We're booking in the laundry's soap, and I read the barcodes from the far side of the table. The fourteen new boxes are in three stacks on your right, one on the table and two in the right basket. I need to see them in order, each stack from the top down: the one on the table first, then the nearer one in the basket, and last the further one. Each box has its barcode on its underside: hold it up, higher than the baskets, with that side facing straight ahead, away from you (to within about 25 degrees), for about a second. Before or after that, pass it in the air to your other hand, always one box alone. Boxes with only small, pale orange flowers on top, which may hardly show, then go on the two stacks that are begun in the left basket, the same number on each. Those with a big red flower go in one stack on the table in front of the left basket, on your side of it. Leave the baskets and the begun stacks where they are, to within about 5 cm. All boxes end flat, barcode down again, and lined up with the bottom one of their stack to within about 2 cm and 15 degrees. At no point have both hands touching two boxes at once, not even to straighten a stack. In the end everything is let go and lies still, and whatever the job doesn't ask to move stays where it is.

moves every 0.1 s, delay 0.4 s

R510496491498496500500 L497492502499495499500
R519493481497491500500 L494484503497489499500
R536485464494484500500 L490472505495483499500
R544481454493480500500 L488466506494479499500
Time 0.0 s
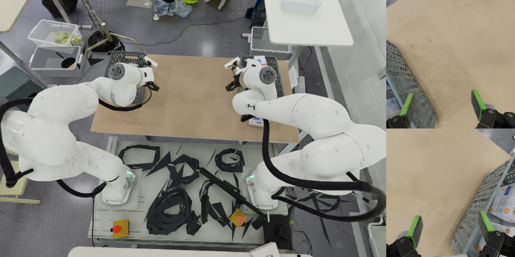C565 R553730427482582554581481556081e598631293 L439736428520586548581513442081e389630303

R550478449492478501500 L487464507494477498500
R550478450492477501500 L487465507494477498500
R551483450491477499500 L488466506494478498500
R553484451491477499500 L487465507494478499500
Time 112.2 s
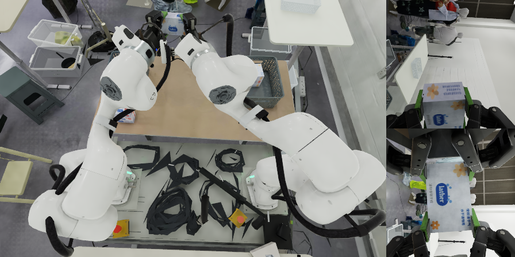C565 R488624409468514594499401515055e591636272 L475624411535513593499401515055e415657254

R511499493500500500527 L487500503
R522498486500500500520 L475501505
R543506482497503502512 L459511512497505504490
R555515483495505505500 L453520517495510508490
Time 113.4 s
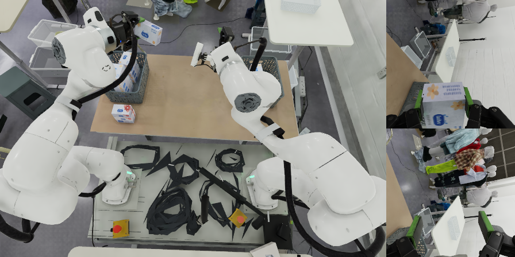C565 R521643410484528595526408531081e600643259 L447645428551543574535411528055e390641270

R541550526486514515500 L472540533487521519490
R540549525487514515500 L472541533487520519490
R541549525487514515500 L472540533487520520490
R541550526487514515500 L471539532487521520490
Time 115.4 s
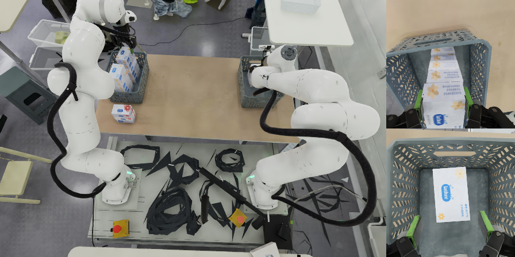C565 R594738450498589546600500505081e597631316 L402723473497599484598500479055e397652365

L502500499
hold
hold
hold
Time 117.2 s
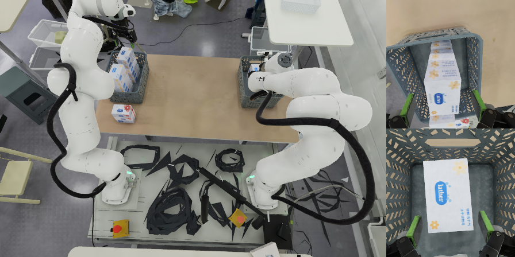C565 R595749451498589546600500505081e595633324 L403714472496599484598500478081e397651365

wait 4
R500500500500499500460 L506491493502496496500
R500500500500499500460 L511483486505493492500
R500499500500500500460 L515473478508490489500
R500499500500500500460 L516472475508488488500
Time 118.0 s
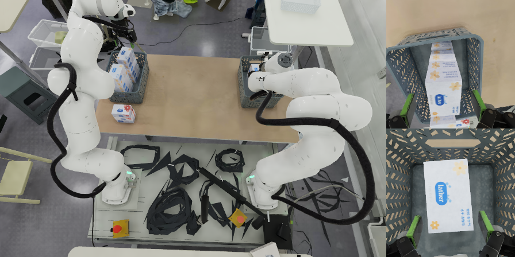C565 R595749451498589546600500505081e595633324 L403714473497599484598500478081e397651364

R499486499500499499460 L519474476508488488500
R497475498500499499460 L518475477508488488500
R486454494503496496460 L518474476508488488500
R477445489506493492460 L517473475509487487500
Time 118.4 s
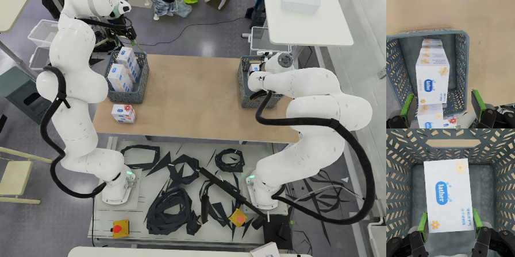C565 R594749451497589546600500506058e595632323 L407706467509599492599490489081e395643354

R465444483510491489490 L517473476509487487500
R461448480511489487490 L517474476509488488500
R457452480512488487490 L518473476508488488500
R456452481513488486490 L518473477508488488500
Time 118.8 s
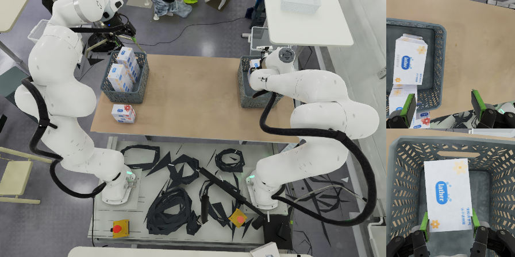C565 R592739450498588548600497509055e596631317 L414695459525597504597475502081e393635337

R457452481513488486490 L517474476508488487500
R457452480513488486490 L517474476508487487500
R457451481512487486490 L517474476509487488500
R457451481513487486490 L517473476509488488500
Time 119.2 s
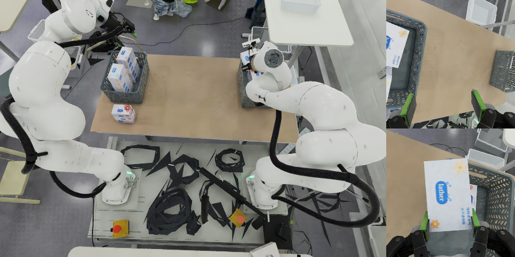C565 R575716443503579561594478524055e595630297 L421683450539589521589457515081e390630316

R456451482513487486490 L517473476508488488500
R456450481513488486490 L516473477508488487500
R455450482512488487490 L517473478508487488500
R454450481512487487490 L517473477509487488500
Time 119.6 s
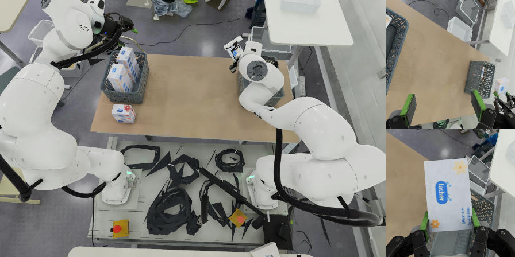C565 R556696436505565576581453535055e592633281 L428670441549578539576440524081e389631296

R455451482513487486490 L516473476508487488500e497519462
R456450482513487486490 L515473476508488487500e499520464
R455450481513487487490 L515473477508488487500
R455449482513487487490 L516473478509487488500
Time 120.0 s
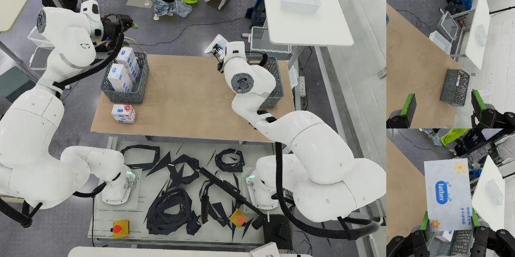C565 R534673427499547588559429538055e591637270 L437656430554561558557423528081e388637277

R454450481513487487490 L515474478508487488500
R454449482513487487490 L514473477508487488500
R456452484511487487490 L514473478508487488500
R459456486511488488490 L516474479508487488500
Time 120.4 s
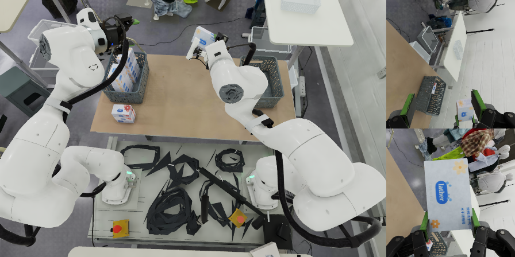C565 R515652419489531594535412533055e590639267 L444643421552543574537411526081e389645263

R470468489508492492490 L520479485507489490500
R480477492505495495490 L523482490505491491500
R492490498502498497490 L527488498503494494500
R497495500 L528493503503495496500
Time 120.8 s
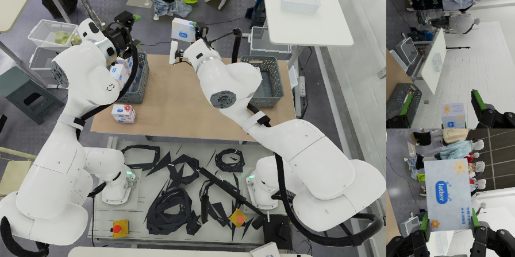C565 R496632411476517595511403520055e589638268 L451631411544526586516403520081e396654253

L526499508502497497500
R500497500 L527500510
R500497500 L522500509
R500497500 L519499508
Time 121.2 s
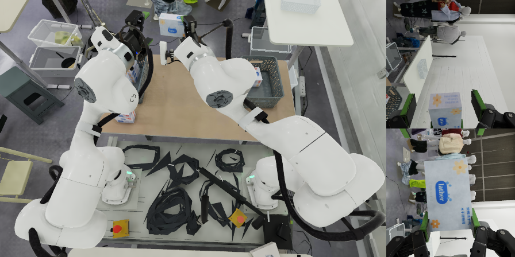C565 R489625408470513595503401515055e589637270 L462625408536516592504401515081e408659250

L509500504
L501499502
L496498500
L497499499
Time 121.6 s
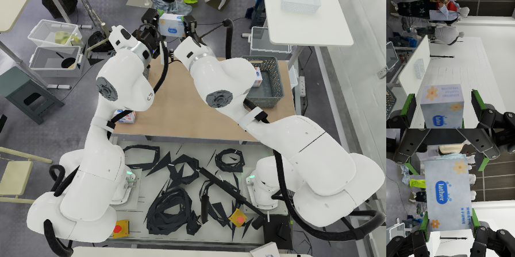C565 R489625409470513595503401515055e589637271 L473625411535514592503401514081e415658254

hold
hold
hold
hold
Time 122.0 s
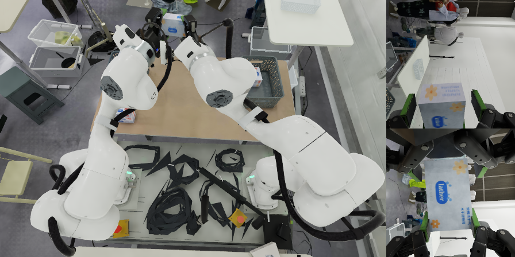C565 R489625409471513595503401514055e589637271 L475625412535514593502401514081e416658255

hold
L500500499500500500460
L500500498500500500460
L500500499499500500460
L500501500499500500460
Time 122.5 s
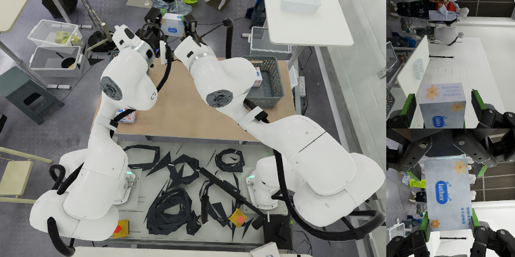C565 R489625409470513595503401514055e589637271 L475625412535514593502401514081e416658254

L500500500500500500460
L499500501500500500460
L499500501500500500460
R500500499500499500527 L499500501500500500460
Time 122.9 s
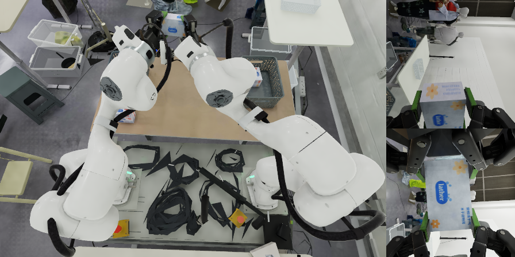C565 R489625409470513595503401514055e589637271 L475625411535514593502401514062e416658254

R500500499500500500527 L499500500
R511500492500500500527 L487500503
R524499485500500500520 L476500505
R546509482497503503511 L460507511497505504490
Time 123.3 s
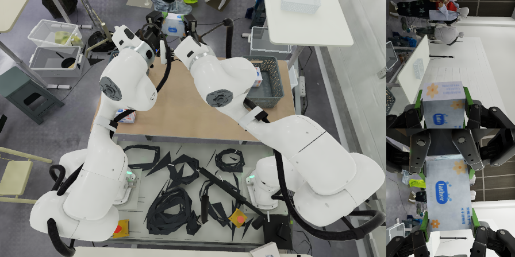C565 R489625409470513595503401514055e590637270 L475625411535514593502401514055e416658254

R558520484494506506500 L453516516495509508490
R557539502490510509500 L456528525490516514490
R548549515487513512500 L466534529488520518490
R542556527485515514500 L472535530486521519490
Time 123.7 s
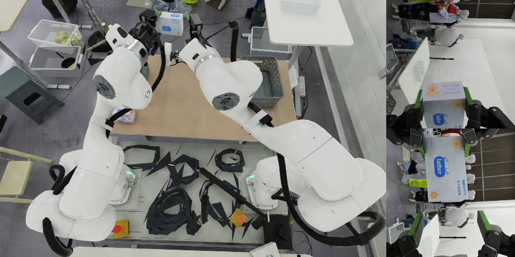C565 R495624405471513595504401515080e593639266 L467626414534515593503401515055e412655255

R542552527486515514500 L470533531487520519490
R543552525486515514500 L473534530487520519490
R543553525486515514500 L473533531487520519490
R542552525486515514500 L472534531487520519490
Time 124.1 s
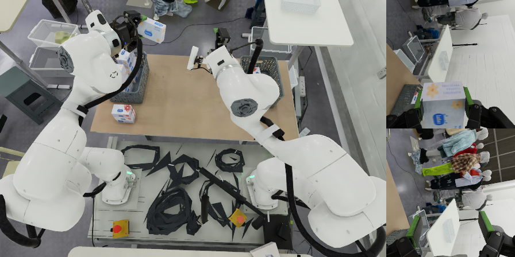C565 R515638405481522596519405526082e601644258 L452637423547534582525406524055e395645263

R542552526486515514500 L472533531486520519490
R542553526486514514500 L471533531486520519490
R542552526486514514500 L471533531486520519490
R541552526486514514500 L470533531487520519490
